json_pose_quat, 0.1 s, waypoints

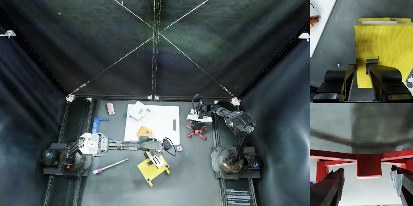R 192 -291 29, -55 6 -83, -11 -99 0, 45. L -10 22 116, -14 19 -97, -82 -58 1, 18. Camera -177 10 1254, 42 -2 -91, 2 -100 3
{"right": {"position": [0.192, -0.291, 0.029], "rotation": [0.015, -0.956, 0.053, 0.288], "gripper": 0.045}, "left": {"position": [-0.010, 0.022, 0.116], "rotation": [0.053, -0.881, 0.457, 0.108], "gripper": 0.018}}

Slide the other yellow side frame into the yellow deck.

{"right": {"position": [0.189, -0.289, 0.029], "rotation": [0.014, -0.955, 0.046, 0.292]}, "left": {"position": [-0.005, 0.023, 0.121], "rotation": [0.051, -0.887, 0.444, 0.117], "gripper": 0.000}}
